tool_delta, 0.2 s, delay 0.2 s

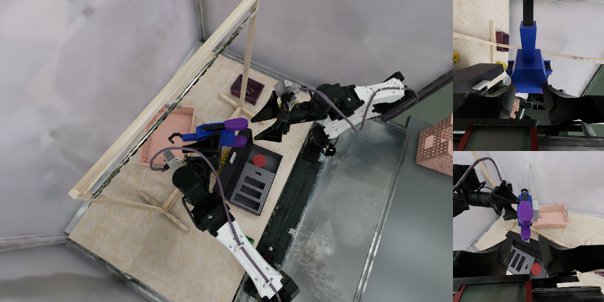R 91 631 278, -99 10 -12, -9 24 97, 63. L -32 646 238, 5 26 96, -2 -97 26, 62. Camera 1007, 0 95 31, 100 0 0

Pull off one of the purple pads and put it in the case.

R520499496500507502499 L500500500500500500460
